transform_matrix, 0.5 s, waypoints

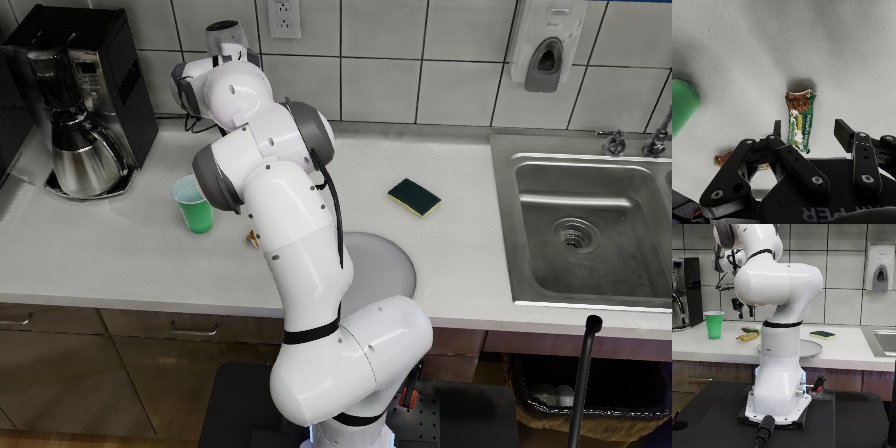R 650 281 79, -8 -13 -99, 84 -54 0, 66. Camera -498 -28 1121, 68 7 -73, 10 -100 0
matrix: 0.536 0.841 -0.079 0.650 0.831 -0.541 -0.128 0.281 -0.151 0.003 -0.989 0.079; gripper: 0.066

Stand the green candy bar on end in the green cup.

matrix: 0.534 0.842 -0.076 0.651 0.835 -0.539 -0.113 0.282 -0.136 -0.003 -0.991 0.019
